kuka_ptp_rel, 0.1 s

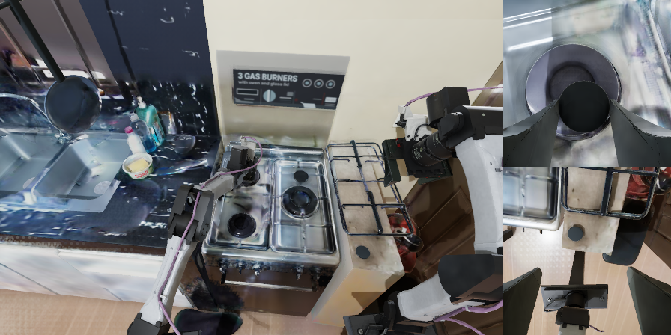R joints -11 86 109 -88 -4 -9, 273 -354 306, 43 0 -90, -1 -100 -1, 87. L joints -24 156 123 -1 -2 0, 625 35 -9, 78 -30 -55, -38 -92 -3, 49. Camera -114 51 821, 67 -3 -74, -8 -100 -3

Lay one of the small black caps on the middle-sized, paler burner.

L: PTP_REL {A1 0.00, A2 -0.03, A3 0.10, A4 -0.03, A5 -0.06, A6 0.04}
L: GRIP(37.8)
